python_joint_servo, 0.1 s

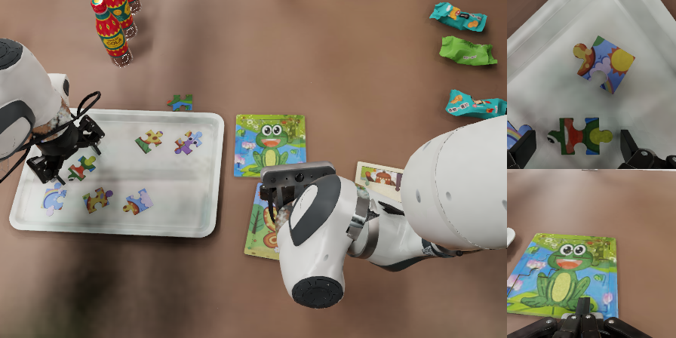R joints 63 33 -3 -124 -104 139 149, 393 -57 19, 78 9 -62, 11 -99 0, 0. L joints -14 14 -7 -149 9 162 -78, 397 374 12, -2 1 -100, 77 -64 -3, 88. Camera 8 -14 861, 42 3 -91, 4 -100 -1
right.servo_j([1.107, 0.567, -0.052, -2.164, -1.818, 2.429, 2.601])
right.gripper.move(0.000)
left.servo_j([-0.240, 0.241, -0.119, -2.606, 0.150, 2.819, -1.358])
left.gripper.move(0.088)

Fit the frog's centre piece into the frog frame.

right.servo_j([1.098, 0.603, -0.047, -2.145, -1.813, 2.451, 2.600])
left.servo_j([-0.237, 0.242, -0.120, -2.625, 0.142, 2.858, -1.365])
